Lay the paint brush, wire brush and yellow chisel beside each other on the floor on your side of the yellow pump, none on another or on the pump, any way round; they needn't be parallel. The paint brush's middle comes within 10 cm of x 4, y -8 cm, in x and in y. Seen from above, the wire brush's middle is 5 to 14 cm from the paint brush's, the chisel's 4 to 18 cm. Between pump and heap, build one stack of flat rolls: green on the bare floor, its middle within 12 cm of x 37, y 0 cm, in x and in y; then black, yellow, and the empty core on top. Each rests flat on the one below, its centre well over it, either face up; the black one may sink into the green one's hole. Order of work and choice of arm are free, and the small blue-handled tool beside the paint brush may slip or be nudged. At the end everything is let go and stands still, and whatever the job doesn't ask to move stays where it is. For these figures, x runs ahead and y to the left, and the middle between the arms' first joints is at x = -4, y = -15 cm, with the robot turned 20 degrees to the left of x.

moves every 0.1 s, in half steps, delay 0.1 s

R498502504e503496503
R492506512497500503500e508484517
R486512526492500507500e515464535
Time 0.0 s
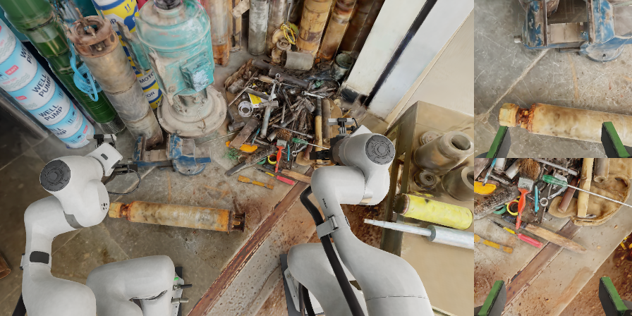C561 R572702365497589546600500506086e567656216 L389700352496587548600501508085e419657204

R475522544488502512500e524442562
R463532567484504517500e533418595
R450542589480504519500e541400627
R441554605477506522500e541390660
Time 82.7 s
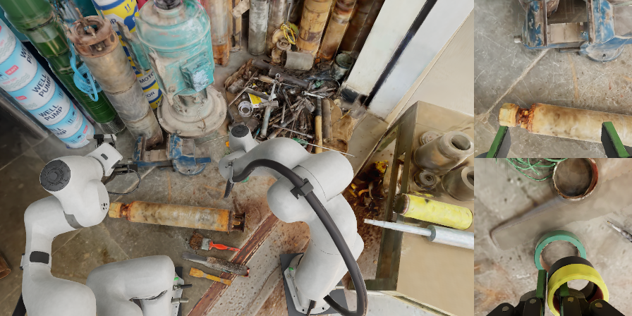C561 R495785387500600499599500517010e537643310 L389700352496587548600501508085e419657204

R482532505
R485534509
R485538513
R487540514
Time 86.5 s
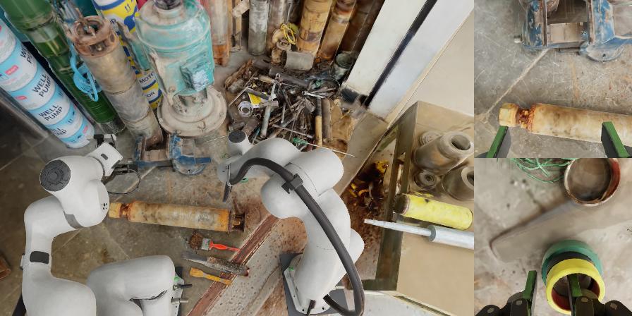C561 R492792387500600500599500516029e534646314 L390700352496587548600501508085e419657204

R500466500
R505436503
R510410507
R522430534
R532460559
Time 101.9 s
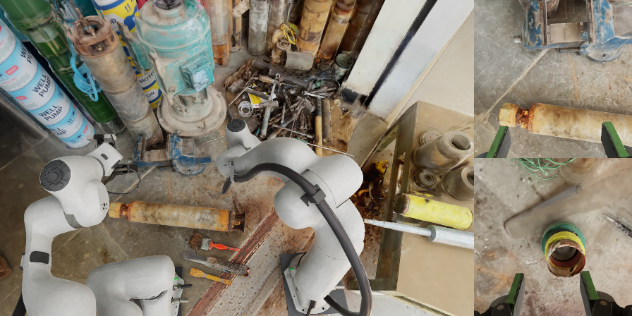C561 R493769387502600499599498516066e542638304 L390700352496587548600501508085e419657204

R506430468501500503520
R509468476501500503509
R510492483
R508498488
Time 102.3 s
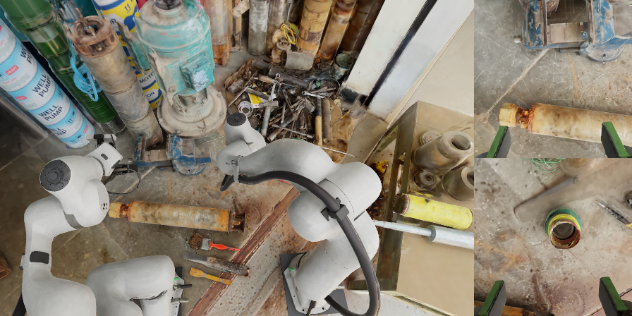C561 R493761384501600500599499516086e547635298 L390700352496587548600501508085e419657204

R504496491
R503492493
R501492494
R501490494
R500492496
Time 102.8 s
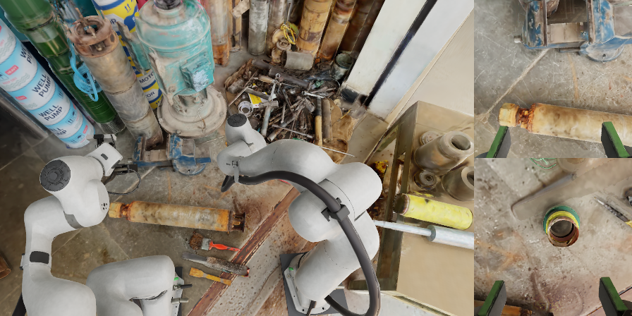C561 R493761383501600499599499516086e548635298 L390700352496587548600501508085e419657204

R499494497
hold
hold
hold
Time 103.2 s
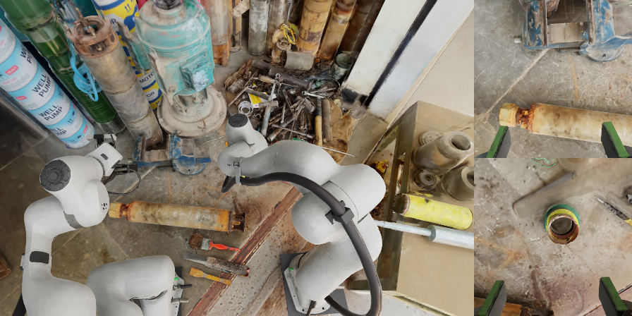C561 R493760382500600500599500516086e549634297 L390700352496587548600501508085e419657204

hold
hold
hold
hold
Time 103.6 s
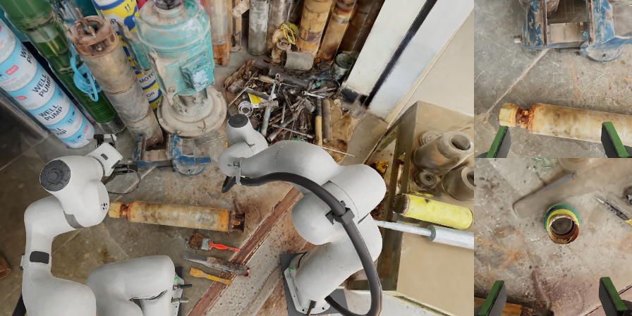C561 R493760382500600500599500516086e549634297 L390700352496587548600501508085e419657204

hold
hold
hold
hold
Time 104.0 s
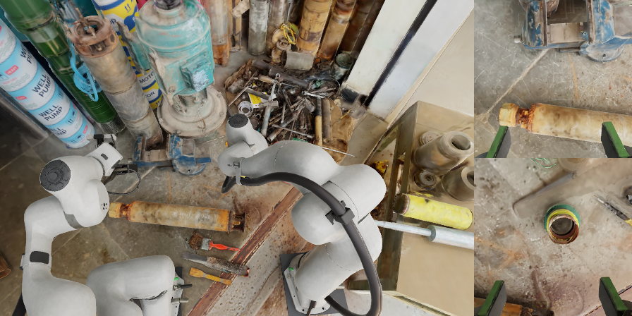C561 R493760382500600500599500516086e549634297 L390700352496587548600501508085e419657204

hold
hold
hold
hold
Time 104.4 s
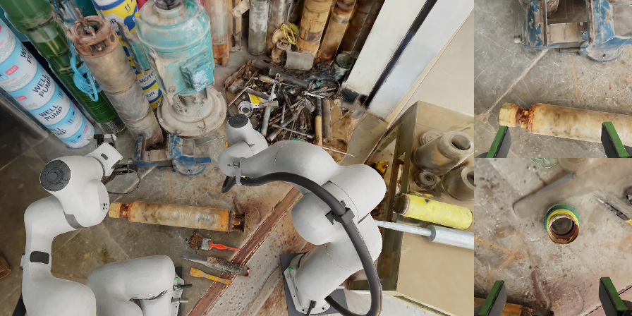C561 R493760382500600500599500516086e549634297 L390700352496587548600501508085e419657204

done
